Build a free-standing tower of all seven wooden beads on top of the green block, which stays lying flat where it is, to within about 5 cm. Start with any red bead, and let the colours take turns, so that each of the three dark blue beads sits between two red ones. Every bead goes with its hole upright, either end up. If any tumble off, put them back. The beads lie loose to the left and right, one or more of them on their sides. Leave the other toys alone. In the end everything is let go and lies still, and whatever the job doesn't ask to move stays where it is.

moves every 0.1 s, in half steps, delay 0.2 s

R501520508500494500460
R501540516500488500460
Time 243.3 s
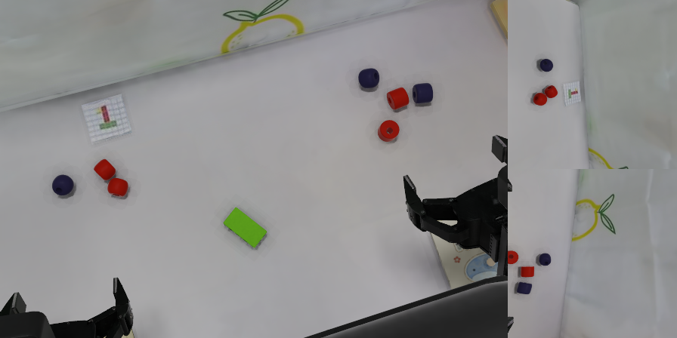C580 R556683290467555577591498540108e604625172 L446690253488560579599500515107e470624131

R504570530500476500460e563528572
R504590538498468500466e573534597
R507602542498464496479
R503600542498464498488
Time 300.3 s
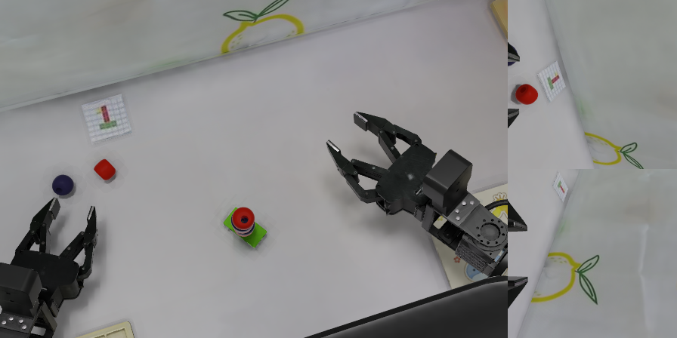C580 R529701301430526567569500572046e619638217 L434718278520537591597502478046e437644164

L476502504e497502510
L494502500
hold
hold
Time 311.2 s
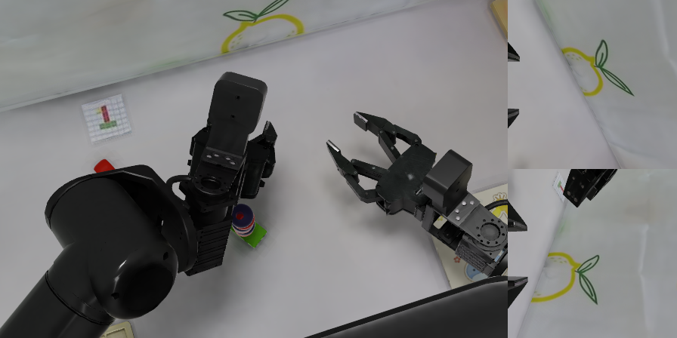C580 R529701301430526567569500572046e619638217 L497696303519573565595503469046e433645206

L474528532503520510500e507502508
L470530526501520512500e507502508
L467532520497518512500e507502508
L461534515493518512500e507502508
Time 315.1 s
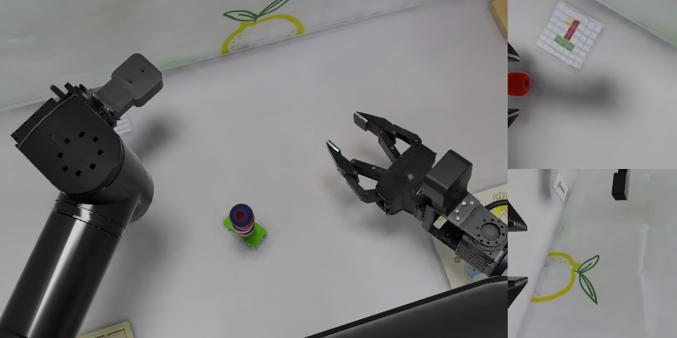C580 R529701301430526567569500572046e619638217 L446725292497600498572501431046e445646218

L498520502e497496510
L500512500e491494509
L494502502
L496502500
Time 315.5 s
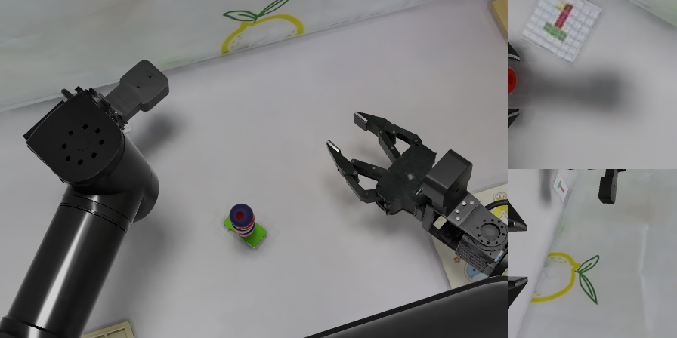C580 R529701301430526567569500572046e619638217 L446729292497600497572500431046e447646220

L496500500
hold
hold
L498500500500500502460
L498500502500500502460
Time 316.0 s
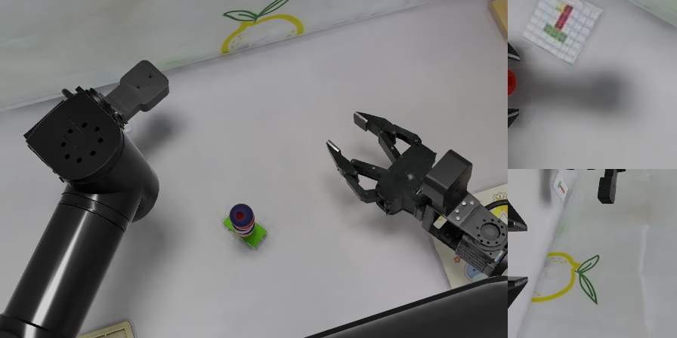C580 R529701301430526567569500572046e619638217 L446730292497600497572500431046e446646220

L498500502500500500464
L500500502502500500473
L500500500500500500473
L502500498500500500473
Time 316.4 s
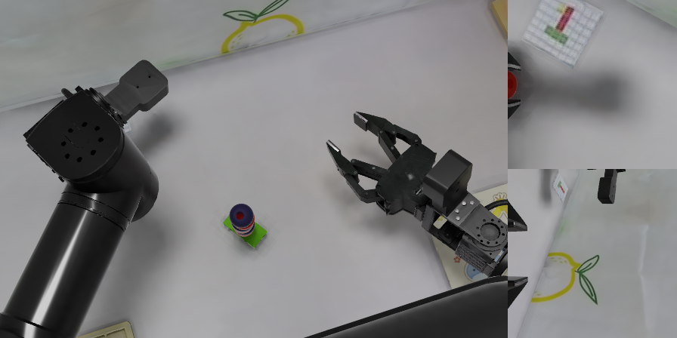C580 R529701301430526567569500572046e619638217 L446730292496600497572501431028e446645220

hold
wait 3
L500488500
L498476500
L504454502508500493490
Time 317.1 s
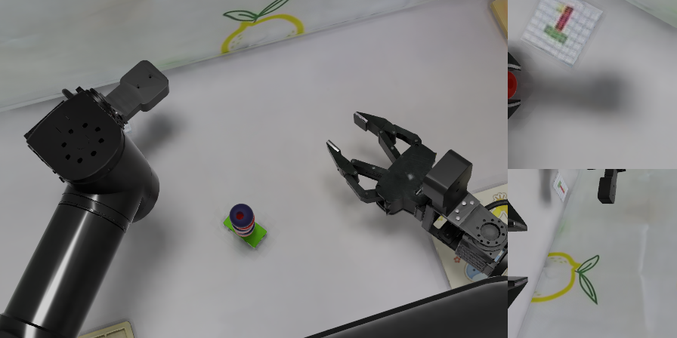C580 R529701301430526567569500572046e619638217 L446729292496600497572501431028e445646219

L506436502515498485490
L512438497528498472490
L520448495538496463490
L523452486542494463490
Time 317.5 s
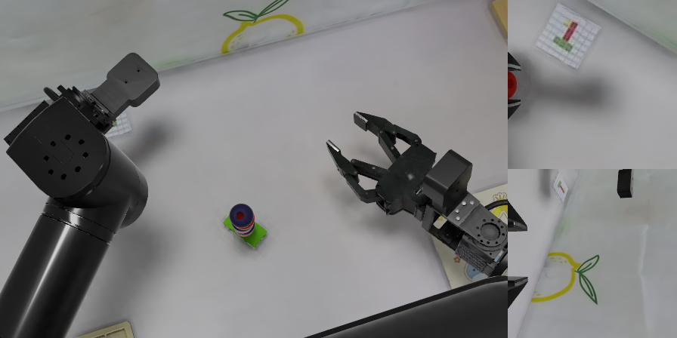C580 R529701301430526567569500572046e619638217 L448718293507599508573500431028e441647211

L527450482542494463490
L533450478542494461490
L536450476542492463490
L546450471540490463490
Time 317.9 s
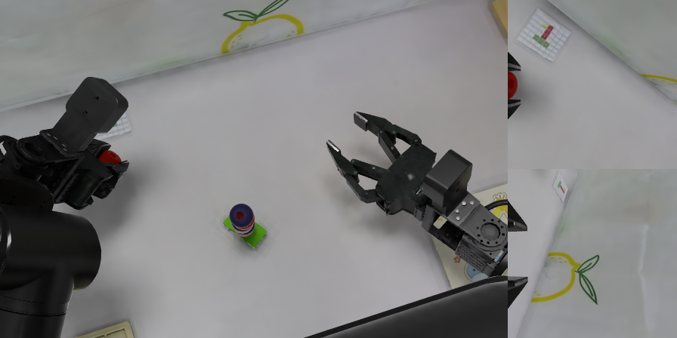C580 R529701301430526567569500572046e619638217 L454707291532587538575501433028e442650189

L550448469540488463490e547490395
L556448464542488465490e547482397
L562450460542488467490
L575456455540486467490
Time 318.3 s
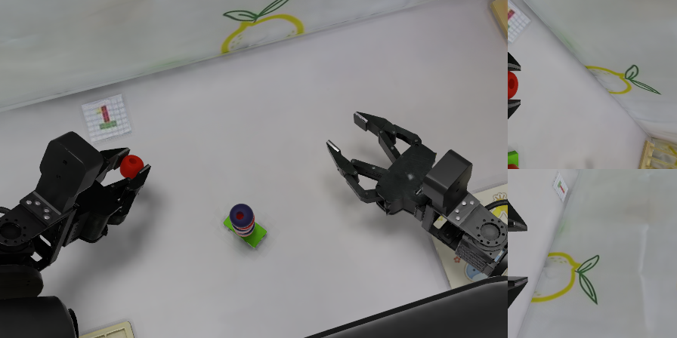C580 R529701301430526567569500572046e619638217 L465695287548560564579502439028e452649168

L581458455540484469490e545466421
L589468450540482469490e534466434
L595480446538482473490
L587496452531482478490
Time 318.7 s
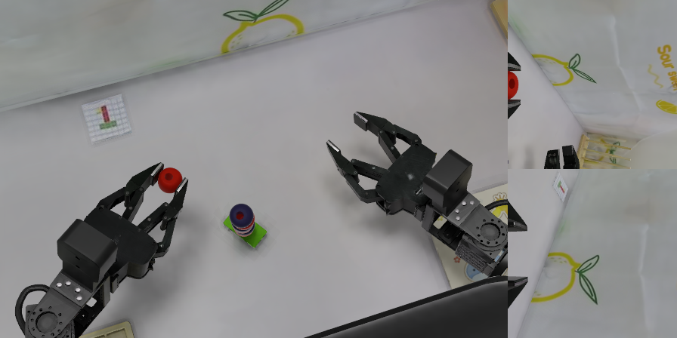C580 R529701301430526567569500572046e619638217 L480684280549525584586503449028e463644154

L575506459523482482490e526496494
L552514473511488489490e490502501
L541520479
L518510495
